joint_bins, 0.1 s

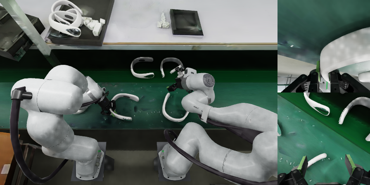R joints -125 47 98 -161 -59 159 -11, 440 -285 180, 43 32 -85, 61 -80 1, 87. L joints -7 8 -2 -156 -46 133 -19, 272 134 38, -37 -46 -81, 78 -62 0, 19. Camera -102 -48 1116, 46 0 -89, 0 -100 0

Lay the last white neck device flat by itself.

128 128 128 128 128 128 128 255 128 125 128 128 129 126 126 0
